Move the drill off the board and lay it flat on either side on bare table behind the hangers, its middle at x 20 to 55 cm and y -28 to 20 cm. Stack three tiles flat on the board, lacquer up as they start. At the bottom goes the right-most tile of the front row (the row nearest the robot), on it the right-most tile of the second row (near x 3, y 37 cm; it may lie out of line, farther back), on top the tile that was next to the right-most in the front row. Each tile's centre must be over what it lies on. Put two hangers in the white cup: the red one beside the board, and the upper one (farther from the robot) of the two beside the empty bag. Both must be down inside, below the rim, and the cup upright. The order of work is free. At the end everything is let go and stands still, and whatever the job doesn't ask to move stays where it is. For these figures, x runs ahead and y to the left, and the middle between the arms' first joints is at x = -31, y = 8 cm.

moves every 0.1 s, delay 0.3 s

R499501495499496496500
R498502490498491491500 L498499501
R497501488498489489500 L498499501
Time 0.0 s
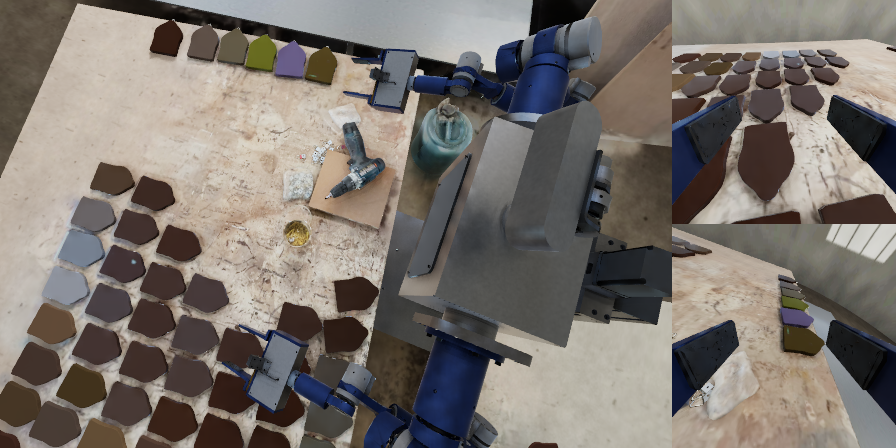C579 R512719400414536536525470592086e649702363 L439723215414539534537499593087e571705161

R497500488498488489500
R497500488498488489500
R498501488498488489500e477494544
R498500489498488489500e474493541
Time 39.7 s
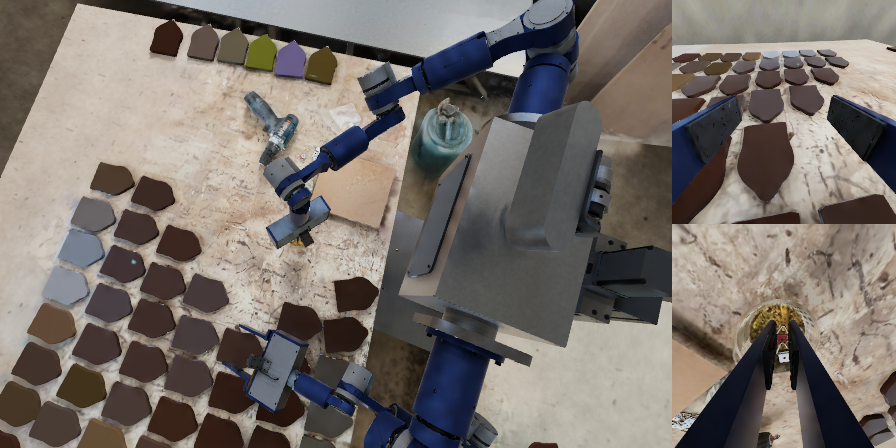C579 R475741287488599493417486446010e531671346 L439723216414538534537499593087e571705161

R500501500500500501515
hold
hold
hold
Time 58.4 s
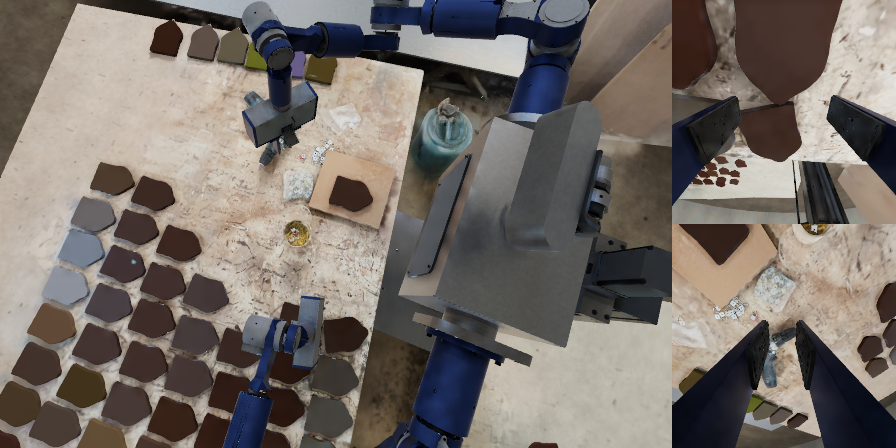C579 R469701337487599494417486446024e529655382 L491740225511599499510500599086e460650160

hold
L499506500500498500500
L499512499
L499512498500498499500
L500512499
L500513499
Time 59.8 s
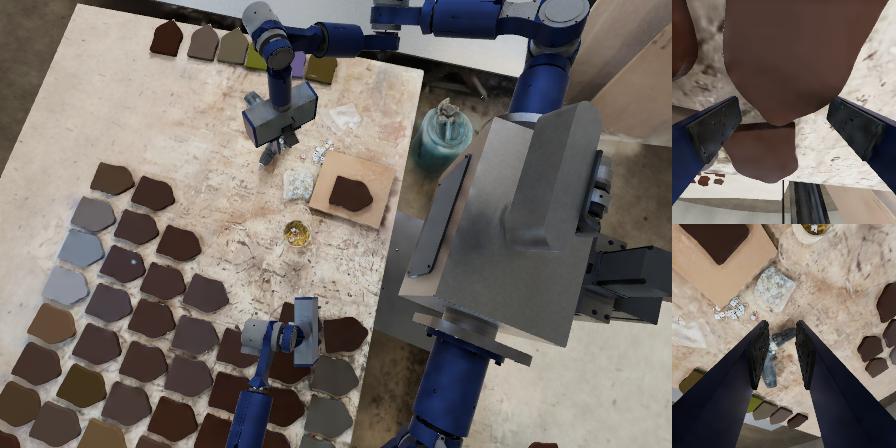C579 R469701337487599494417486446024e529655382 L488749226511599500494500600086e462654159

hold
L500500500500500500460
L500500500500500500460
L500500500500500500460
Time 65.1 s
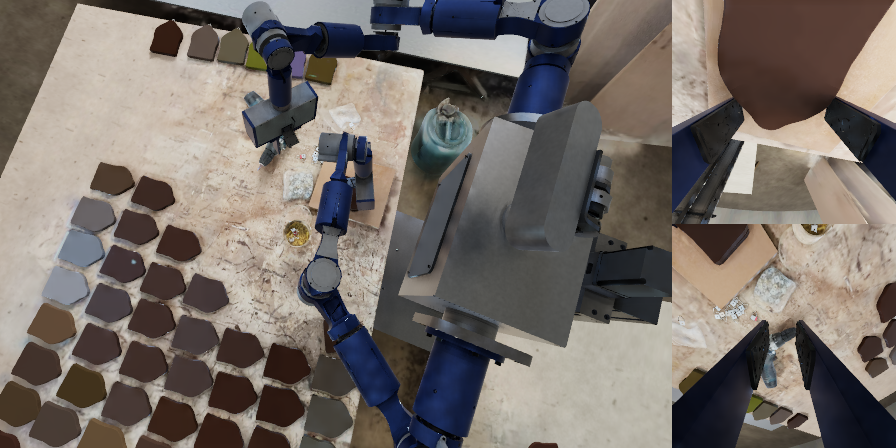C579 R469701337487599494417486446024e529655382 L524742319511599500495501600082e496652252

hold
hold
hold
L504488500
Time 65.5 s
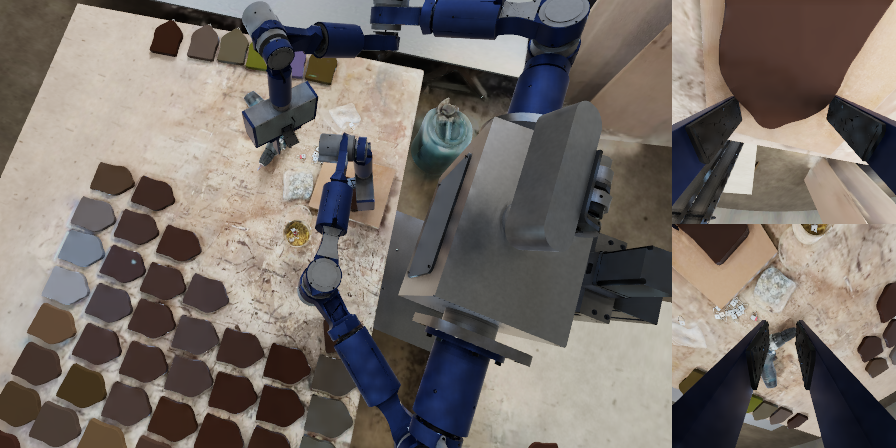C579 R469701337487599494417486446024e529655382 L524742319511599500495501600086e496651252

L508477500
L505466501
L502457501
L500461500
L500469500
L500484500
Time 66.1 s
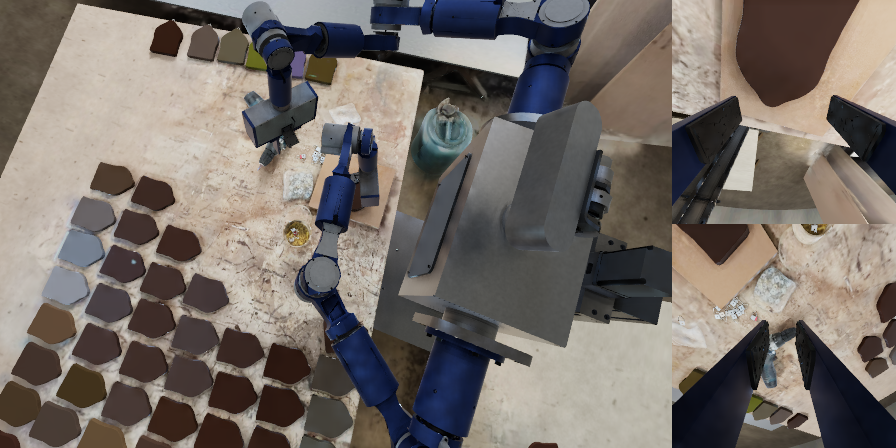C579 R469701337487599494417486446024e529655382 L526728320511599500495500600086e495645253

L500496500
hold
hold
L498501499e498500499
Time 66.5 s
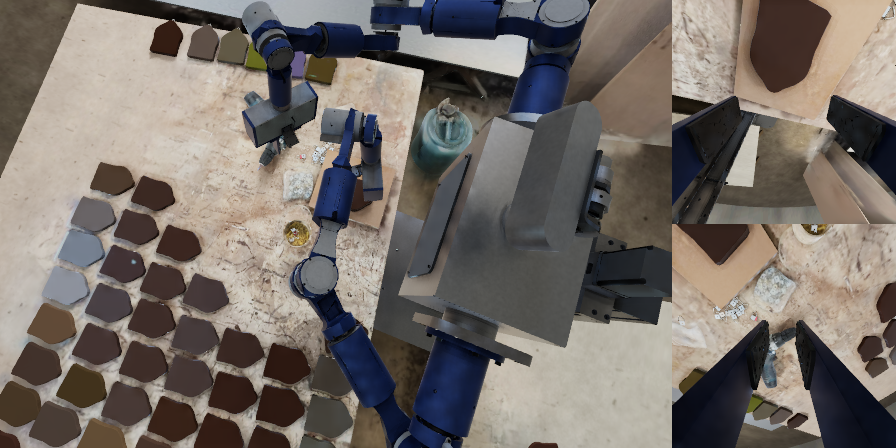C579 R469701337487599494417486446024e529655382 L527720320511599500495500600086e494639252

L494503495500499501500e494500497
L488507489499497503500e489500493
L483510483498496504500e485501490
L479512478498496504500e480501486
L476514472499496504500e476501482
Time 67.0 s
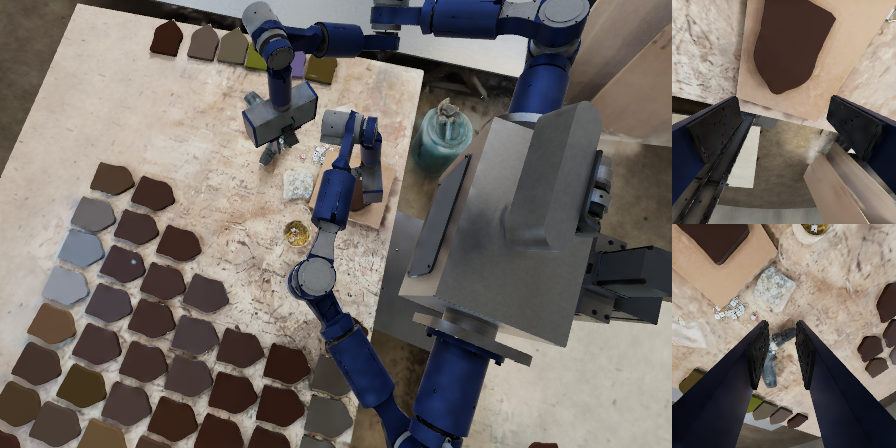C579 R469701337487599494417486446024e529655382 L525721317509600499493501600086e491639251

L474516467499495505500e474502478
L473518462498495505500e474503476
L474518457498495505500e473503473
L477518453499494505500e473503469
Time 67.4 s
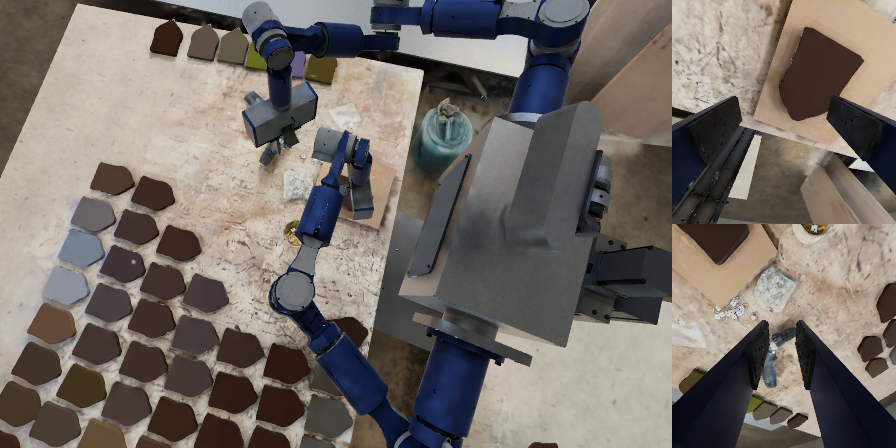C579 R469701337487599494417486446024e529655382 L515727305502600497486503599086e482640243

L481518450500494503500e473504466
L485517447500495502500e474505463
L490515445500495502500e477506461
L497513444501494500500e479506460
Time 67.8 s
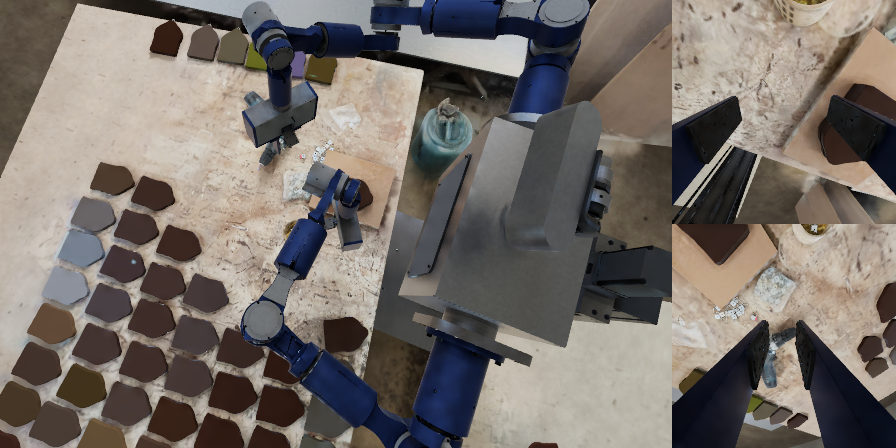C579 R469701337487599494417486446024e529655382 L505736284496600495478504597086e471641230

L503510444501494499500e481505458
L508507446502495498500e485505459
L513505449503495497500e487505458
L517502452502495496500e491505460
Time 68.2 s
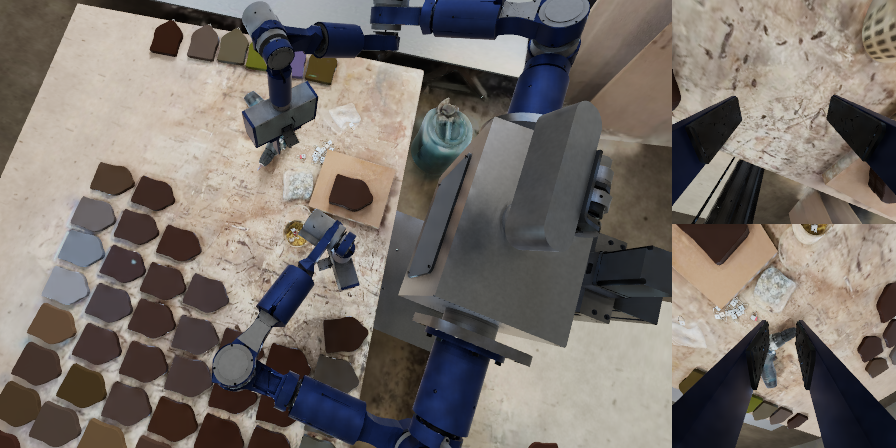C579 R469701337487599494417486446024e529655382 L504741260495600496469503595086e461644213

L520499456502496495500e493505463
L522497461503496495500e495504465
L522495466503495495500e497503469
L520494472502496495500e499503473
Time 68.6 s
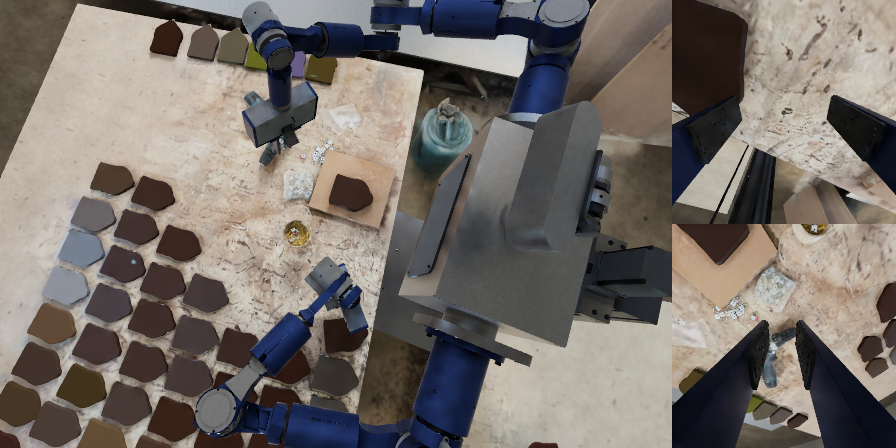C579 R469701337487599494417486446024e529655382 L511742238501600499463501593086e457646197

L517495478502497496500e500503478
L513496485502498497500e500501484
L507497492e500500491
L502499497e500500496
